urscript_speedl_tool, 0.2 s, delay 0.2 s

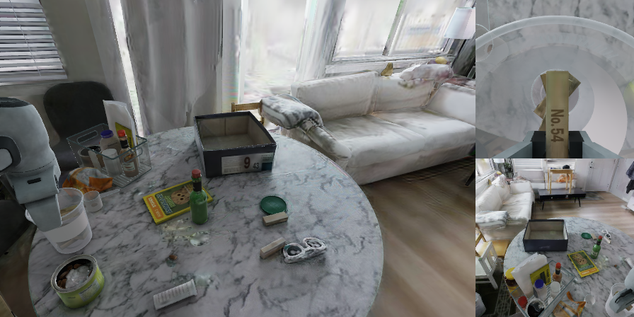R -435 459 416, -6 100 -4, 61 0 -79, 15. Camera 568, 2 56 83, 100 -3 0

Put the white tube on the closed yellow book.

speedl(in_tool([0.000, 0.000, 0.000, 0.00, 0.00, -0.02]), a=5)
rq_move(165)
